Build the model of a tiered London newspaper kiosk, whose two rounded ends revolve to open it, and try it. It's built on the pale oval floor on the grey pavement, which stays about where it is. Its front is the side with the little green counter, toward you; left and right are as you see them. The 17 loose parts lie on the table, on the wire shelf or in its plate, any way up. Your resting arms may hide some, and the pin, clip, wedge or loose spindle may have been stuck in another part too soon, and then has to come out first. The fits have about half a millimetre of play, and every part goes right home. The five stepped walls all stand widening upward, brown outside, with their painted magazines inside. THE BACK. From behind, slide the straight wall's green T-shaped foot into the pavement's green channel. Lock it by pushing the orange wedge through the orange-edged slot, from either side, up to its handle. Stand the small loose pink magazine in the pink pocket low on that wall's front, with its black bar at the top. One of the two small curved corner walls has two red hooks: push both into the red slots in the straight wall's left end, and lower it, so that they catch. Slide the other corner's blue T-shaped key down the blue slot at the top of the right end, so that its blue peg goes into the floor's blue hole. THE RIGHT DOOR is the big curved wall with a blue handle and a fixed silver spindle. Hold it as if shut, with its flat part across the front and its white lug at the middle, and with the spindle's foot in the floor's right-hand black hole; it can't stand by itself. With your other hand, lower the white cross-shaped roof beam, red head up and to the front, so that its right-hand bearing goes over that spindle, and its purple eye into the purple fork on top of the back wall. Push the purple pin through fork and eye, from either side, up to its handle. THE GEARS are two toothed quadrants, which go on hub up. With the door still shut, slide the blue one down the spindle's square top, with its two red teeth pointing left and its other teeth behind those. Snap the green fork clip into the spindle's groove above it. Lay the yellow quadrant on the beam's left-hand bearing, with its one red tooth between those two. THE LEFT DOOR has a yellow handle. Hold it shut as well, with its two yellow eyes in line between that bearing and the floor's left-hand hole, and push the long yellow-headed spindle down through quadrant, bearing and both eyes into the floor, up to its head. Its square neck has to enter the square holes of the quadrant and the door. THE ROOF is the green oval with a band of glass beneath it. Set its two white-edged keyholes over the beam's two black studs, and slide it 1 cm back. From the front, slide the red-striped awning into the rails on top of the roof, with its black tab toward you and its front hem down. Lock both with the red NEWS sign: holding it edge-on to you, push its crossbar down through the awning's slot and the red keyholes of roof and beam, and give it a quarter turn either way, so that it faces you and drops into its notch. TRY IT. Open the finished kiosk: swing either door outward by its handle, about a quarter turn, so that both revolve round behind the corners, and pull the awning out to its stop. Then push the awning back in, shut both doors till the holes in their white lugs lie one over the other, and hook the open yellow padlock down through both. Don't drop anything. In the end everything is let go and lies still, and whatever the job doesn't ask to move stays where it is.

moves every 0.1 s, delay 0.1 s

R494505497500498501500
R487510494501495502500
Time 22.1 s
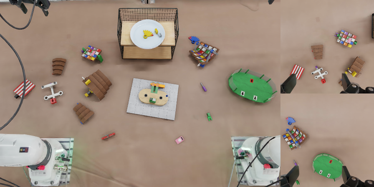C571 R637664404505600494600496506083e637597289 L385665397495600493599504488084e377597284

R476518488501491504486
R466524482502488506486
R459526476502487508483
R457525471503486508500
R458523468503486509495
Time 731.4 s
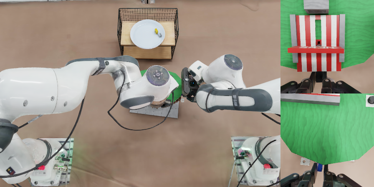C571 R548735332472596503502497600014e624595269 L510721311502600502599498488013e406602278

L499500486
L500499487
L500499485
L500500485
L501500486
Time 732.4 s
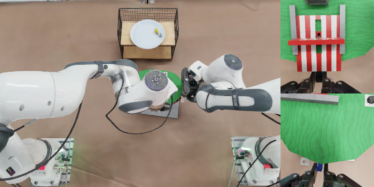C571 R548735332472596503502497600014e624595269 L509721307502600502599498487013e405601276

L501500482
L501500481
L501500481
L501499483
L501499482
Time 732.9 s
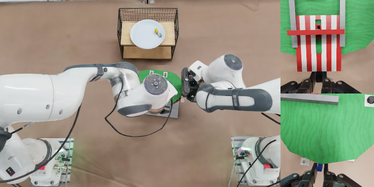C571 R548735332472596503502497600014e624595269 L509721304502600502599498486013e404600275

L501500482
L502500483
L502500486
L502499488
L502499489
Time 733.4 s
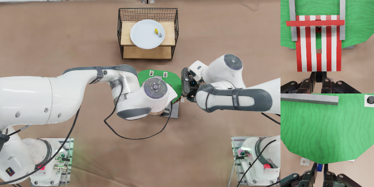C571 R548735332472596503502497600014e624595269 L508721301502600502599498486013e404600274

L502499490
L502499490
L502500491
L502500493
L500500500
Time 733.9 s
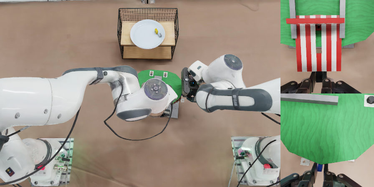C571 R548735332472596503502497600014e624595269 L509721300502600502599498488013e404600274

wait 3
L500500503
L501500506
L501500507
L502500509
L502500512
L502500513
L503500515
L504500517
L504501517
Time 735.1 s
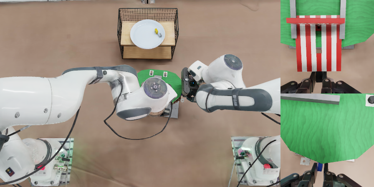C571 R548735332472596503502497600014e624595269 L509721301502600501599498489013e404600274

L504501519
L505501521
L505501521
L505502523
L506502526
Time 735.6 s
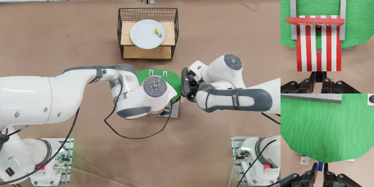C571 R548735332472596503502497600014e624595269 L509721302503600502599498490013e404600274

L506502526
L500500500500500500490
L500500500
hold
L499500503
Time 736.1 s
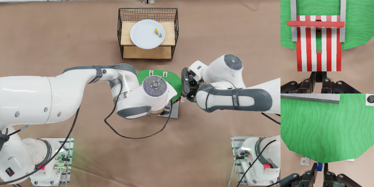C571 R548735332472596503502497600014e624595269 L509720302503600501599497490013e404600274

L499500503
L499500503
L499500504
L499500505500501501490
L498500505
L498500506500502501490
L498500509
L499500512
L499500515
L500500517
L500500517
L501500519
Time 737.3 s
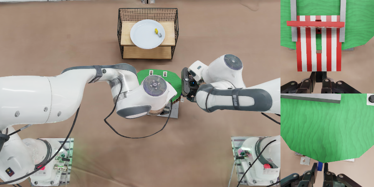C571 R548735332472596503502497600014e624595269 L509720303503600501599497489013e404600274

L501500521
L501500521
L502500524
L502500526
L500500500500500500490
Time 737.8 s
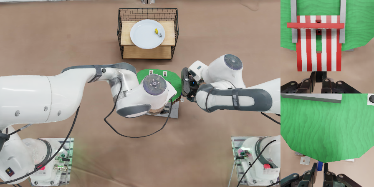C571 R548735332472596503502497600014e624595269 L509720304503600502599497489013e404600274

L500500500
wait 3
L499500502
L499500503500501501490
L499500505
L499500506500502502490
L499500509
L499500512
L500500512
L500500515
L501500517
L501500517
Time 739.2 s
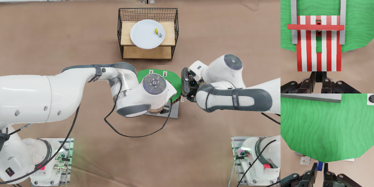C571 R548735332472596503502497600014e624595269 L509720304503600501599497489013e403600274

L501500520
L502501523
L502501522
L502501524
L503502525
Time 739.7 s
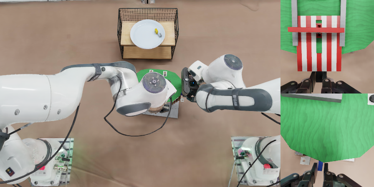C571 R548735332472596503502497600014e624595269 L508720305503600501599497489013e403600274

L503502524
L504502525
L504503526
L505503525
L505504523
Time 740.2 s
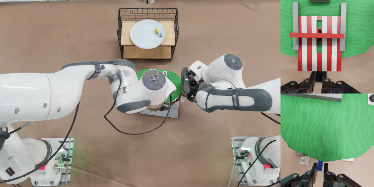C571 R548735332472596503502497600014e624595269 L508719307503600502599497489013e403600275

L504504521
L504504520
L504504519
L504504519
L504505517
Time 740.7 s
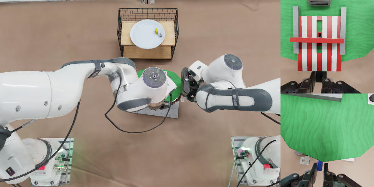C571 R548735332472596503502497600014e624595269 L508719309503600501599498489013e404600276

L503505512
L502504505
L501502502
L500501503
L500501503
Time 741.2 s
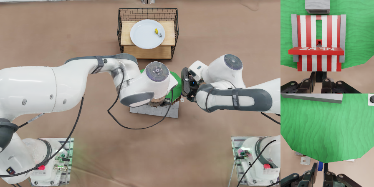C571 R548735332472596503502497600014e624595269 L509720312501600500599499488013e406602278

L500501503
L500501501501501500518
L500501500501501500518
L500501500501501500518
L500501499501501500511
L500501497
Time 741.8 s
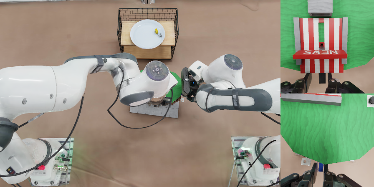C571 R548735332472596503502497600014e624595269 L509720313501600500599499488031e406602278

L500501496
L501501496
L501501496
L501501496
L501501496
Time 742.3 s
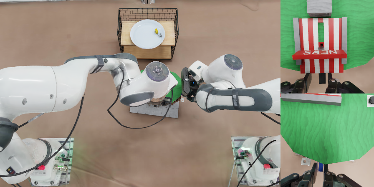C571 R548735332472596503502497600014e624595269 L509720313501600501599499487031e406602278

L500500497
L500500497
L500500497
L500500498
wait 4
L499497499
L499494499
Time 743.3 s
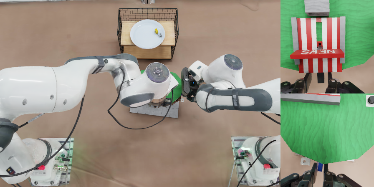C571 R548735332472596503502497600014e624595269 L510720312501600501599499487031e406602278

L499487499
L499480499
L498464499
L497449498
L495434501500501499500
L494425504501503497500
L492441529505514490500
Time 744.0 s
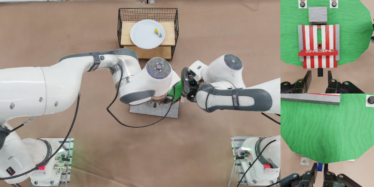C571 R548735332472596503502497600014e624595269 L511709314502600504599498486031e402600275

L489460554509524484500
L485477575510526482505
L481488585511524483505
L480492586512522485505
L484491584512521486500
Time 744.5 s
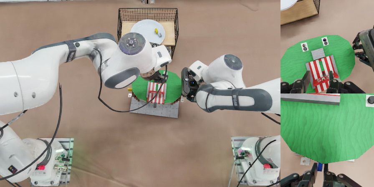C571 R548735332472596503502497600014e624595269 L508695341526595515588483456036e394597273

L488492582513520487500
L492495583514520488500
L495502585515519488500
L497507587515519488500
L500513589516519488500
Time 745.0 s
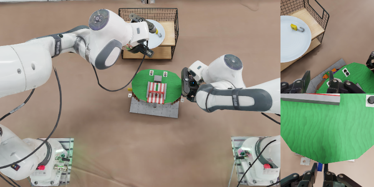C571 R548735332472596503502497600014e624595269 L502693372546586524570482431036e394599281

L502517590518518488500
L506523580518518488500
L509521559514513490500
L510523552514513490500
L511514540511510491500
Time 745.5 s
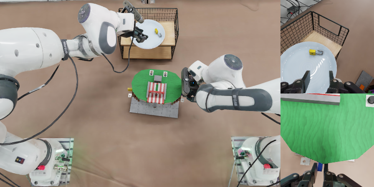C571 R548735332472596503502497600014e624595269 L499703398560574531553493415036e396606298

L510512536511509490500
L508512534511508490500e480530549
L507507526508506492500
L507502519504503494500
L507497513501501495500
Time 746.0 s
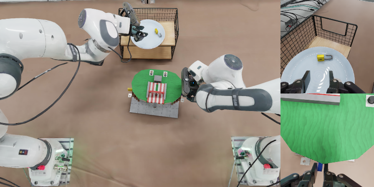C571 R548735332472596503502497600014e624595269 L499709407567566533543501410036e393613310

L508492508501500496500
L507491505501500496500
L506492505501500497500
L503495505
L501498505
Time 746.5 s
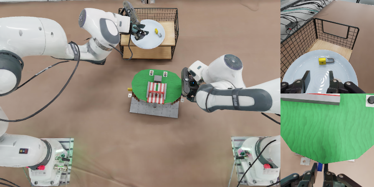C571 R548735332472596503502497600014e624595269 L500708408569564533543501410036e392615313

L500501503
L501502501
hold
hold
hold
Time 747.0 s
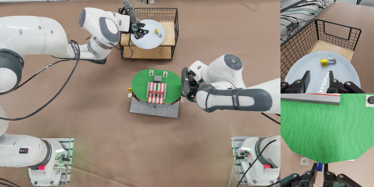C571 R548735332472596503502497600014e624595269 L501708410570564534543500410036e392616314

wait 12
R500500497500505500500
R499500494500509501500
R498500492499514501500
R498500489499517501500
R500499491499513501500
R500498491500513501500
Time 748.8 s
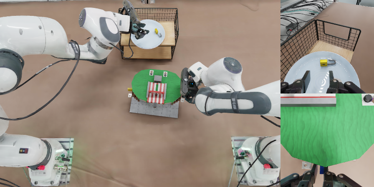C571 R547736330472596506514498599014e624595268 L501708409570563533543500410036e392616314

R500498491500514501500
R500497491500513501500
R500497489500512501500
R501497489500513501500
R501496489500513500500
